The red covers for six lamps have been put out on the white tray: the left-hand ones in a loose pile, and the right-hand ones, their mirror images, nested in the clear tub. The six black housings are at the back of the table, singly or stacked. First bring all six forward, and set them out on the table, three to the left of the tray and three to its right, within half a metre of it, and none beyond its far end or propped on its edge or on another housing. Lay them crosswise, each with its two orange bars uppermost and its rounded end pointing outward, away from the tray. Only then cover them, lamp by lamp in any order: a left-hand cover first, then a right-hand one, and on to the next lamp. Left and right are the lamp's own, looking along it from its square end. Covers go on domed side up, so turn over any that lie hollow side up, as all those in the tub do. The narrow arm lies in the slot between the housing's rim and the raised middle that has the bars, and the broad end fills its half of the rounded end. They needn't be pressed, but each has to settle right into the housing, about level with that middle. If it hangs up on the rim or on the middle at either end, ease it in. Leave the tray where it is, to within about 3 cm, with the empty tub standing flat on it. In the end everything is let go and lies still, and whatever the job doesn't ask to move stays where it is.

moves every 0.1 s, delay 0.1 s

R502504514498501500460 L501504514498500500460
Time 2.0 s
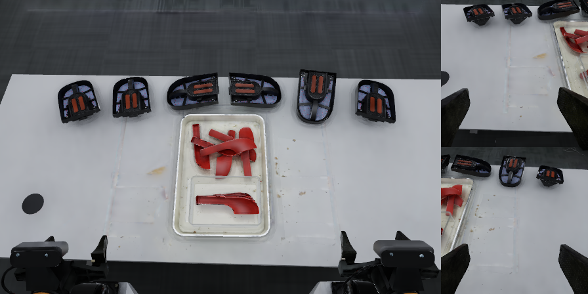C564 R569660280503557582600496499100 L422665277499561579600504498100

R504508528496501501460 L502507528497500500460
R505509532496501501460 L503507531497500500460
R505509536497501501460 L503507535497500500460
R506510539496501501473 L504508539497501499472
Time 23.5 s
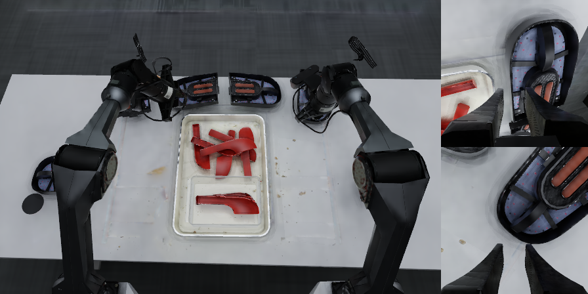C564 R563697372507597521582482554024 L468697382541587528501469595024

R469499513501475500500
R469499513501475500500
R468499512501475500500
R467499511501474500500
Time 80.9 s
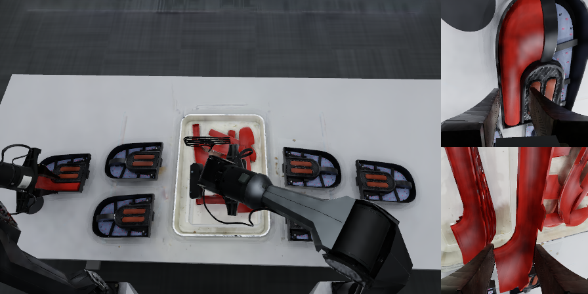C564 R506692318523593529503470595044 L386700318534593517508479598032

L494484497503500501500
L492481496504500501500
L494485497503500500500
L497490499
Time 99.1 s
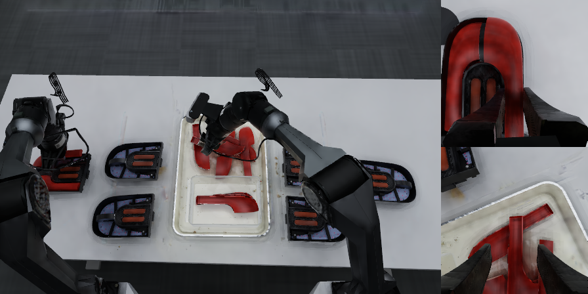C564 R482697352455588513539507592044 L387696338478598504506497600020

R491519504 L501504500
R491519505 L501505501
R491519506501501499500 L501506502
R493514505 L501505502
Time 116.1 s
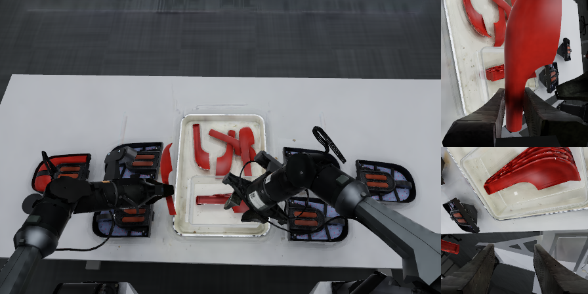C564 R502680295447584489579544457043 L465674305570567527572432484020

R502505501507489495500 L491503497493492501490
R501504501506490496500 L492502496494494501490
R501504501507490496500 L492502496493494501490
R501504500507488495500 L491503496492492501490
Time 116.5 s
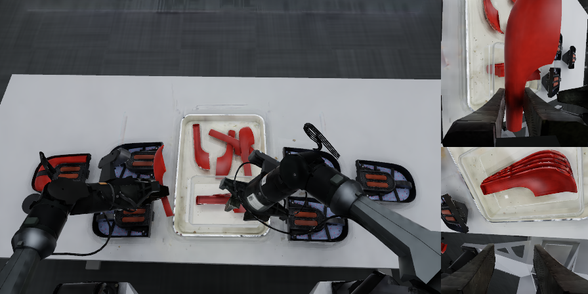C564 R503681295453588489585542469043 L463676304566570527573432497020

R501504501508488495500 L491503496492492501490
R501503501506490496500 L492501497494494501490
R500502501505493497500 L495500497497496500490
R500501501503495498500 L497499498
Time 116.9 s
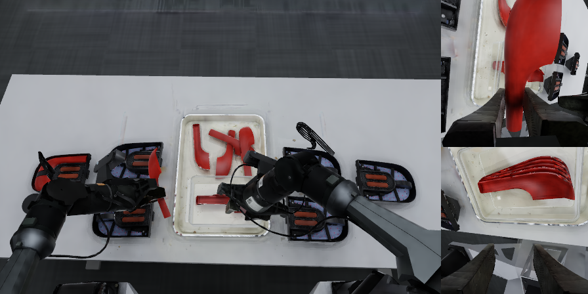C564 R504682295458590490589540479043 L461677303564572526573432509020

R499501501502497499500 L498498498
R499501501502497499500 L498498499
R499501501502497500500 L498498499
L499498499
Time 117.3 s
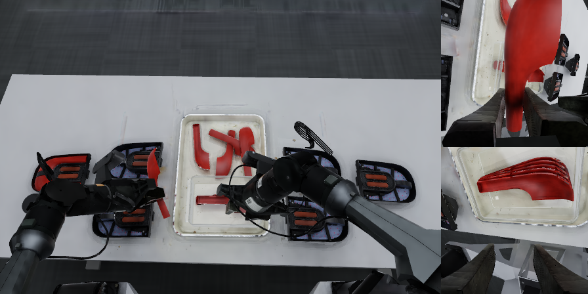C564 R504682295459591490590539481043 L460677303564572527573432510020

hold
hold
hold
hold
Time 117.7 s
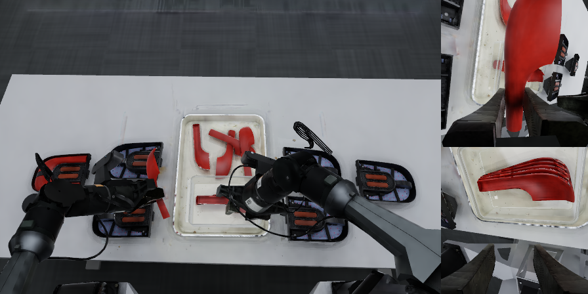C564 R504682294459591490591539483043 L460676303564572527573432510020

R501502501504494497500 L494503498494495501490
R503504501507487493500 L489506497489489501490
R504506502509482491500 L485508495484484501490
R504506502510480490500 L484508495483483501490
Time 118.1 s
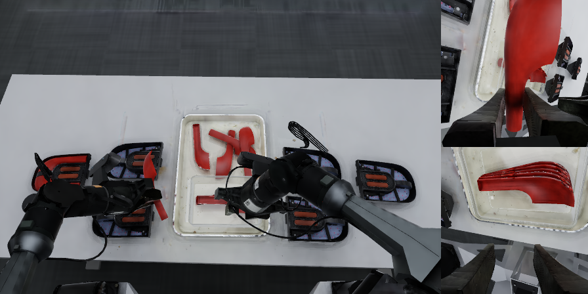C564 R504683295463593491593536493043 L458678302562575525572434520020

R504506501509479490500 L484508494483482501490
R504506501509479490500 L484508494484482501490
R505506502509479490500 L484508494484482501490
R505506503508479490500 L484509494484482501490
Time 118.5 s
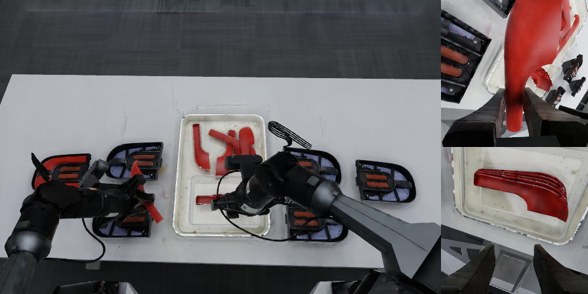C564 R504685295475597494595526519043 L453681299556580523565441547020

R504506504508478490500 L484509493484482501490
R503506504508478490500 L485509492483482501490
R503506504507478490500 L485510491483482501490
R503505504507479490500 L485511491482481501490
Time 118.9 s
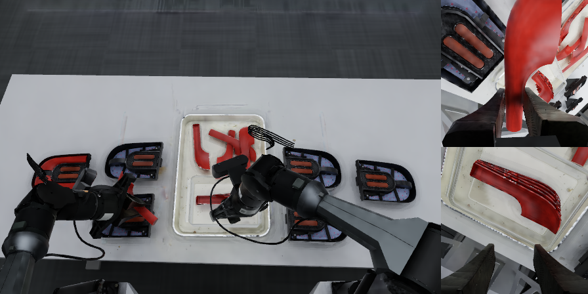C564 R505687296487599498589513544043 L448683297551584520554451569020

R503505504507479490500 L485512491482481501490
R502505505507479490500 L485512490482481501490
R501505505506478490500 L485512489482481502490
R501505505506478489500 L486512488482481502490
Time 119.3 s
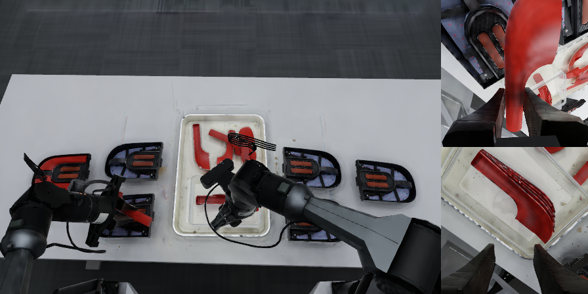C564 R505689298498600504576499565043 L443685294546587515538466586020

R501504505506478489500 L486513487482481501490
R500504506506479489500 L486513487481481501490
R500504505505481490500 L488517487484484502490
R500503505504485492500 L491519488487487502490
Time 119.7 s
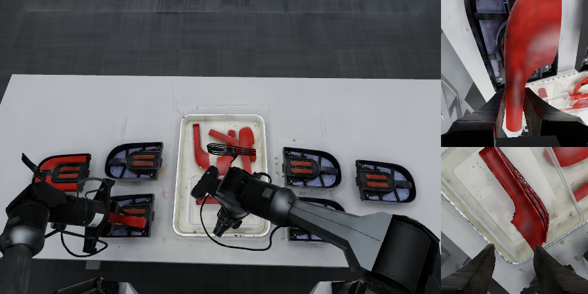C564 R505691299508599511556487582043 L439688291542590508518483597020

R501502504503488494500 L492520490490490502490
R501501503502491495500 L492518494493491502490
R501500502502494496500 L494513497495494502490
R500502503503490494500 L496509499497496501490
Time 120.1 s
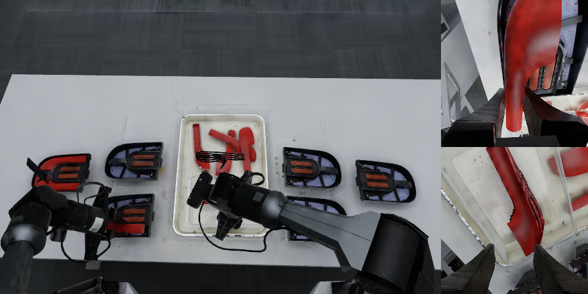C564 R505692300512598515543481588043 L437693287541591503508493599020

R499503504504485492500 L498506500
R498504505504480489500 L498505500
R498504505504479488500 L498504501
R497504505504479488500 L498504501
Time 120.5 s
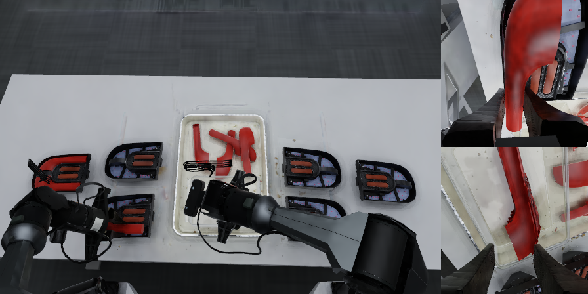C564 R504694301518596521524475594043 L437694287540592503506494600020

R497503505504479488500 L499503501
R499501504503486492500 L499502500
R501500503502493496500
R501499502
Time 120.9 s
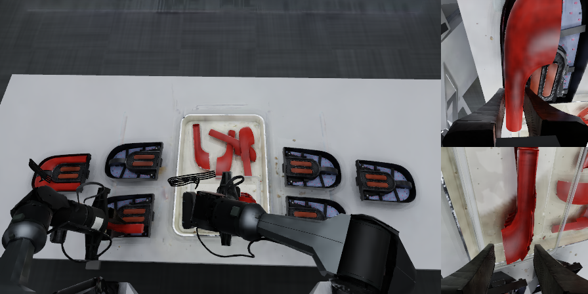C564 R503695302523593529501470595043 L436694287540592502505495600020

R502499501
hold
hold
R504511505497501500512 L501501501499500501490
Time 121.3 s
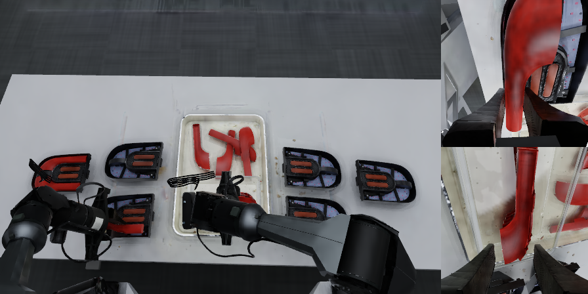C564 R503695302523593529500470595043 L436694287540592502505495600020

R507522509494500500512 L502502501498500502490
R506521508494500500505 L502502501
R506523507493500501500 L502502502498501502490
R506522505493501501500 L502501502
